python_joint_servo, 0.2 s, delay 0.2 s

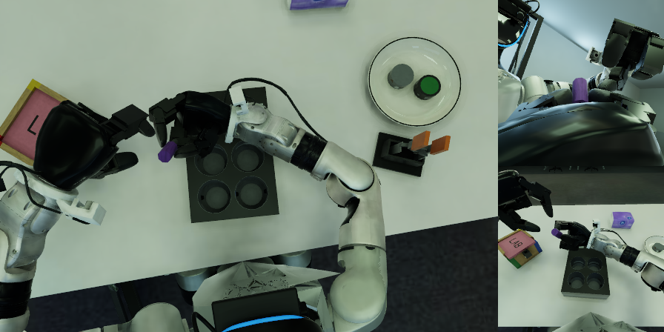R joints -63 -25 65 21 92 -3 27, 268 90 210, -66 43 61, 66 72 22, 17, tips -28 74 127, -27 99 122, -56 44 53. L joints -121 101 -111 -13 -34 -23 -4, 271 121 254, 1 -56 -83, 54 -70 47, 35, tips 25 61 123, 30 108 124, 53 40 49. Camera 154 -9 780, 12 -2 -99, -16 -99 0
right.servo_j([-1.096, -0.437, 1.135, 0.374, 1.600, -0.053, 0.469])
right.gripper.move(0.017)
right.move_thumb(-0.028, 0.074, 0.127)
right.move_index(-0.027, 0.099, 0.122)
right.move_middle(-0.056, 0.044, 0.053)
left.servo_j([-2.104, 1.755, -1.935, -0.222, -0.589, -0.397, -0.074])
left.gripper.move(0.035)
left.move_thumb(0.025, 0.061, 0.123)
left.move_index(0.030, 0.108, 0.124)
left.move_middle(0.053, 0.040, 0.049)

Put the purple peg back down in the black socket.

right.servo_j([-1.096, -0.437, 1.135, 0.372, 1.600, -0.053, 0.469])
right.gripper.move(0.000)
left.servo_j([-2.110, 1.799, -1.937, -0.286, -0.645, -0.371, -0.089])
left.gripper.move(0.042)
left.move_thumb(0.025, 0.062, 0.122)
left.move_index(0.030, 0.107, 0.124)
left.move_middle(0.053, 0.041, 0.049)
